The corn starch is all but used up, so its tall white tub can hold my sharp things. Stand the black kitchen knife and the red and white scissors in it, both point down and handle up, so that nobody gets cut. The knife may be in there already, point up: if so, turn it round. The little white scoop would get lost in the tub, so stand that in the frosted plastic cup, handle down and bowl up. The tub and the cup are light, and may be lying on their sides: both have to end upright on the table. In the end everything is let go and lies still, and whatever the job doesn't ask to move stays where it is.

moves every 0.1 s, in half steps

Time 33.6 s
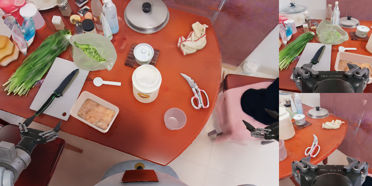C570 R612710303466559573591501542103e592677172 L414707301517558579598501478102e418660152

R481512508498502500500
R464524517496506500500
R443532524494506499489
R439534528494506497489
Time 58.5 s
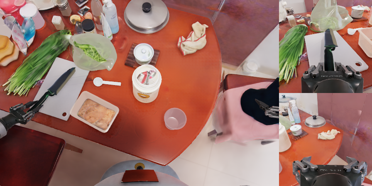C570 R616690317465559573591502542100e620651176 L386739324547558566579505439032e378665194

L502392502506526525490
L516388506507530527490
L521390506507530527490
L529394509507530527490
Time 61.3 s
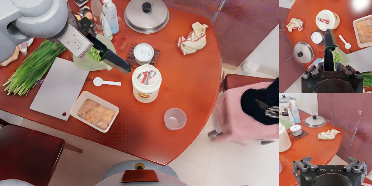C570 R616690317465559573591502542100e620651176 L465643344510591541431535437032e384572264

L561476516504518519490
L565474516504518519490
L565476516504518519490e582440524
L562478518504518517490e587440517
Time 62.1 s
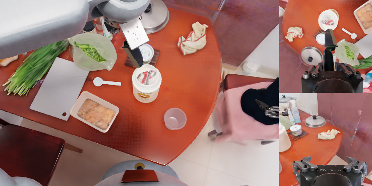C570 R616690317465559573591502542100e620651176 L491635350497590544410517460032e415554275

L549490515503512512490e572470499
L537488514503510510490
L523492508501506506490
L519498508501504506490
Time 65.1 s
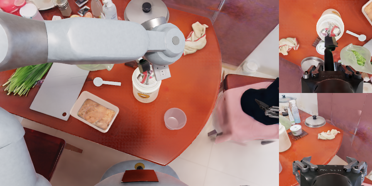C570 R616690317465559573591502542100e620651176 L504674353491587548404506471032e435567294

L499550490e491542529
L501542494e487548531
L501544488
L503532492
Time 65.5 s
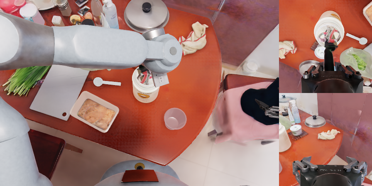C570 R616690317465559573591502542100e620651176 L504682352491587548404506471032e435574299

L502524496
L501520494e490530515
L502516496e486532515
L503516492
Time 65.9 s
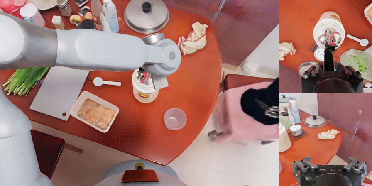C570 R616690317465559573591502542100e620651176 L504686352491587548404505471032e434579301

L502514496
L500512496
L500514496
L502512496e491522509
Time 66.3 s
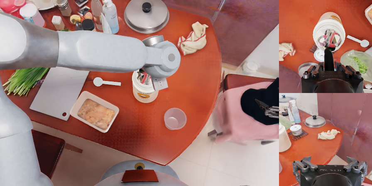C570 R616690317465559573591502542100e620651176 L504688352491587548404506471032e434580302

L502508496500502500519e491520507
L500504496498502500519
L500500498500502500517
L500500498500500500505
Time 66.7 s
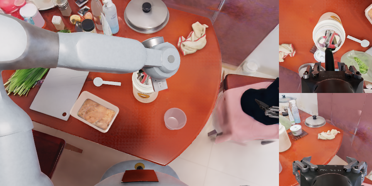C570 R616690317465559573591502542100e620651176 L505689351491587548404505472050e433582302

hold
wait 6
L503478492
L503456486
L506430484500500496500
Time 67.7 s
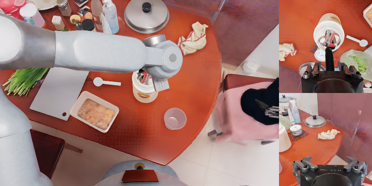C570 R616690317465559573591502542100e620651176 L505683349491588547404506472050e432579301

L502420480500496496500
L485426486501486486500
L469440493500476478500
L448456499501470474500e421482462
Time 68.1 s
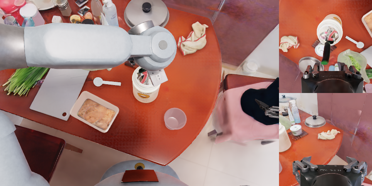C570 R616690317465559573591502542100e620651176 L500669347495588546410517459050e421575295

L446462499501472474500e420484458
L434480501498472476500
L431492503498472476500
L434510501496472476500
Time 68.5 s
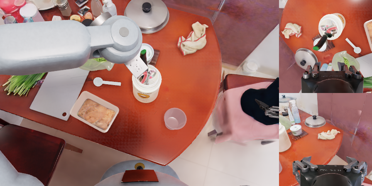C570 R616690317465559573591502542100e620651176 L487665347502589546425532442050e403576287

L436524500496472476500
L440538500494470475505e429536465
L444546498494472475505e435538465
L445552503494472475506
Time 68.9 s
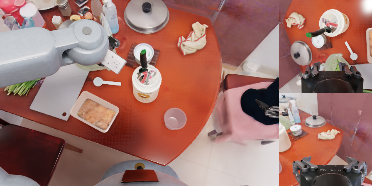C570 R616690317465559573591502542100e620651176 L475672348510589545447543427054e389585280

L450558499492470475500
L456560500490470477500
L460562500490472477500
L462562502492470475505e463542470
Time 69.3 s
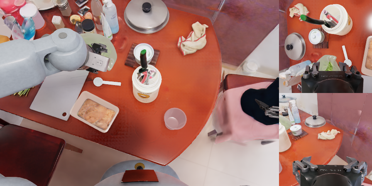C570 R616690317465559573591502542100e620651176 L467684348517589542472545415057e378597274

L462562502492470475505e467536469
L462566502490472477505
L464568502488470477500
L465566505488470477500
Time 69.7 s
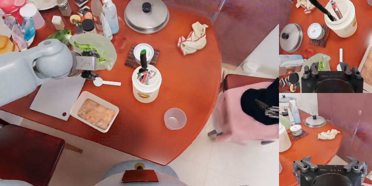C570 R616690317465559573591502542100e620651176 L460697348524589540498541409063e372605268

L467564507488470479500
L467566507488470479500e487520485
L467566507488470477500e491514485
L463570506486470479500
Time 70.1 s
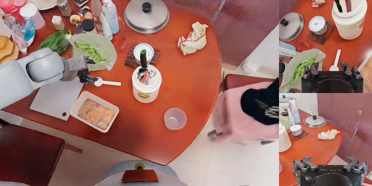C570 R616690317465559573591502542100e620651176 L455710349531587538524531408063e369611265

L463572506484470478500
L467572507484470480500
L469566511486472481500
L479542508493482489500e503496508
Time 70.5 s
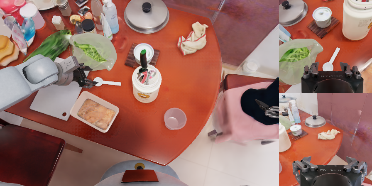C570 R616690317465559573591502542100e620651176 L451723349537586535545516412063e368616264

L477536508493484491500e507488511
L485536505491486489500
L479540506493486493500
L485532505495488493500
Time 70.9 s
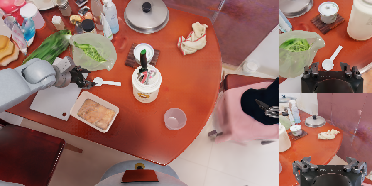C570 R616690317465559573591502542100e620651176 L449729350540585534554508416063e369616266

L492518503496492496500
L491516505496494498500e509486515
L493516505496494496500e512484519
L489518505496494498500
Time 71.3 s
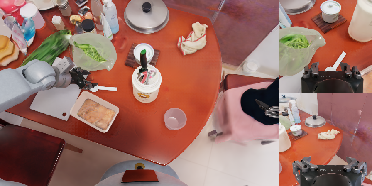C570 R616690317465559573591502542100e620651176 L448732350542585533558503419063e370615268

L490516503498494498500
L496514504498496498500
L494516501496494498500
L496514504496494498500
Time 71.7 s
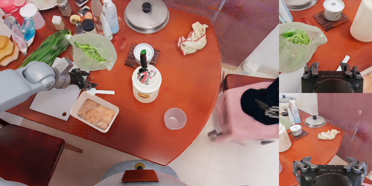C570 R616690317465559573591502542100e620651176 L448735350542585533561500421063e371616269

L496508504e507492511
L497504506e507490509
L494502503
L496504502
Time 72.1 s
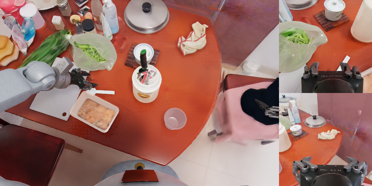C570 R616690317465559573591502542100e620651176 L448735351542584533562499421063e372615270

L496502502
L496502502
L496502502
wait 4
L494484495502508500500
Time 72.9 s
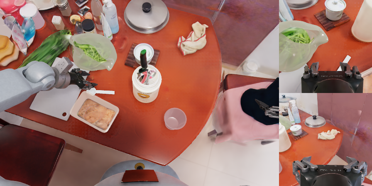C570 R616690317465559573591502542100e620651176 L447735351542585532561500421063e371614269

L491466493504516500500
L485442492504526500500
L483430488502534500500
L477424492504534498500
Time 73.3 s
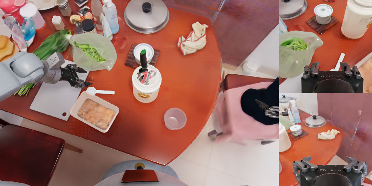C570 R616690317465559573591502542100e620651176 L444723348548584525543502410063e369610265

L473426491504534496500
L473430491502536496500
L472430495502536496500
L472430495502536496500
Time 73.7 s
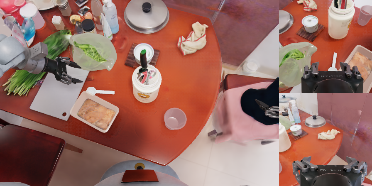C570 R616690317465559573591502542100e620651176 L439709345556582511516502401063e368606262

L473428493505536494500
L470426495507536495500
L468426495506536497500
L467434491508536497500
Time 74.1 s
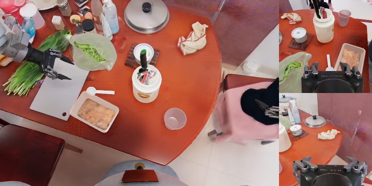C570 R616690317465559573591502542100e620651176 L434694342561579497488505401063e369603263

L463442488510536497500
L479500494510530501500
L497550506512524503500
L508570499508524503500
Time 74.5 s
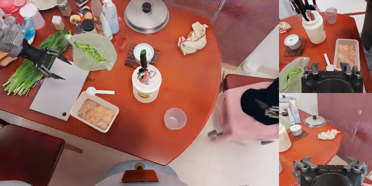C570 R616690317465559573591502542100e620651176 L431696341559580490467513407063e371603266

L506570501510520503500
L508570505512520505500
L510572501509520507500
L510546501506512505500
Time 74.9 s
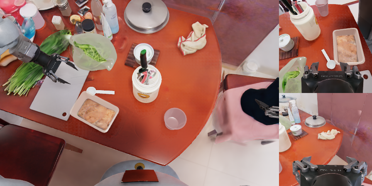C570 R616690317465559573591502542100e620651176 L433710342555583488454518413063e375606273

L508546499508512505500
L510562503511518507500
L518572498509520507500
L512548499506512505500
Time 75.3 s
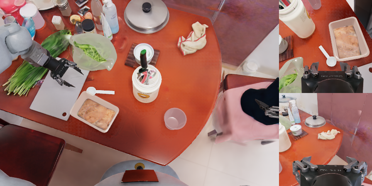C570 R616690317465559573591502542100e620651176 L435721343550586489443522421063e377609278

L508546501506512505500e509528515
L508554505508516505500e512532519
L516550502506516505500
L510540505506514505500
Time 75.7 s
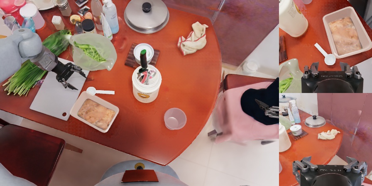C570 R616690317465559573591502542100e620651176 L436731343545588487434523428063e380613281

L508524503504510502500
L506522501502506500500
L506520503502508500500
L506520501502508502500
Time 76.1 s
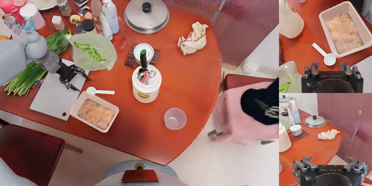C570 R616690317465559573591502542100e620651176 L438736343543589486430524433063e382616284

L506514505
L504512502502504500500
L502512502502506500500
L504512500
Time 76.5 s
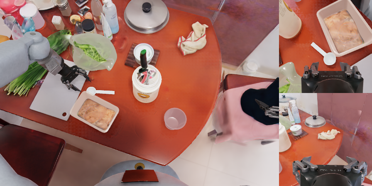C570 R616690317465559573591502542100e620651176 L438739344542590486427524436063e384617285

L506512503500504500500
L504508502
L502504502
hold
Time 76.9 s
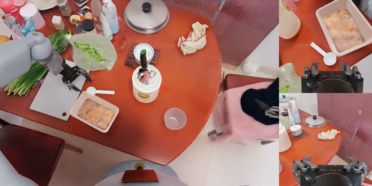C570 R616690317465559573591502542100e620651176 L438740344542590485426524437063e385618287

Le504492504
Le504492504
hold
hold
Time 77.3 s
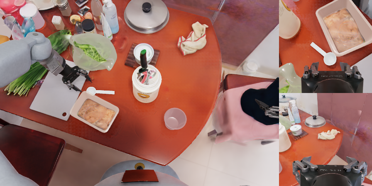C570 R616690317465559573591502542100e620651176 L439740344542590485426524437063e385617287

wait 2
L508516497
L515530493
L515536489
L509524493
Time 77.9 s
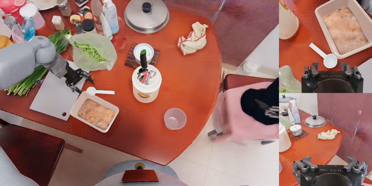C570 R616690317465559573591502542100e620651176 L441745343542589485426524437063e387619288

L506520497
L506518499e515496514
L506516497e515492514
L502512498
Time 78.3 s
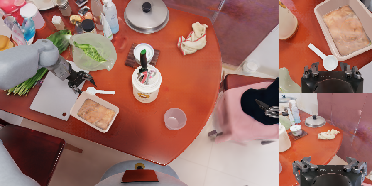C570 R616690317465559573591502542100e620651176 L443748342542589485426524437063e389619290

L502512500
L504512498
L504514498
L504512498
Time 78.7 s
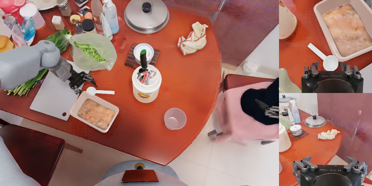C570 R616690317465559573591502542100e620651176 L444750342542589485426524437063e390620291

L502506498502500502494e509492509
L500502500502500500494e507490507
L502500498500502500488
L500502498500502500488
